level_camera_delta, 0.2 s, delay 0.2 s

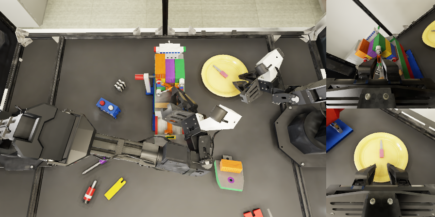R 265 640 322, -50 66 56, 75 0 67, 30. L 35 495 217, -22 17 96, 68 74 3, 9. Camera 684, -1 95 32, 100 1 0

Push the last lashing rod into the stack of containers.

R495503505501499501499 L501500494500501500521
